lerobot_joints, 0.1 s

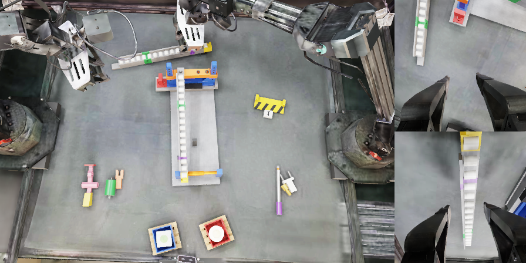R joints -32 42 -30 9 68 131, 278 44 54, -3 22 -97, -97 -23 -2, 42. L joints 24 -29 45 2 51 -4, 119 214 173, 17 -38 -91, -90 -43 1, 35. Camera -209 -11 784, 29 0 -96, 3 -100 1
{"right_j1.pos": -32.1, "right_j2.pos": 42.3, "right_j3.pos": -30.0, "right_j4.pos": 9.4, "right_j5.pos": 67.8, "right_j6.pos": 130.9, "right_grip.pos": 58, "left_j1.pos": 24.1, "left_j2.pos": -29.2, "left_j3.pos": 44.5, "left_j4.pos": 2.4, "left_j5.pos": 51.2, "left_j6.pos": -3.5, "left_grip.pos": 48}

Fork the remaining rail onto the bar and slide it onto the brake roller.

{"right_j1.pos": -31.9, "right_j2.pos": 43.2, "right_j3.pos": -29.2, "right_j4.pos": 9.6, "right_j5.pos": 66.9, "right_j6.pos": 130.5, "right_grip.pos": 58, "left_j1.pos": 24.1, "left_j2.pos": -29.2, "left_j3.pos": 44.5, "left_j4.pos": 2.4, "left_j5.pos": 51.2, "left_j6.pos": -3.5, "left_grip.pos": 49}
